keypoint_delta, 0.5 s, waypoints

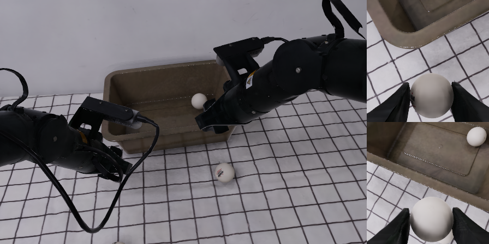R 43 384 369, -40 82 41, 83 13 55, 39. L -160 458 335, 13 88 45, 93 5 -36, 39. Camera 544, -3 73 69, 100 4 0

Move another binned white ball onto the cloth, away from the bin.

R573507418531521490527514480 L522557511500499498510501497
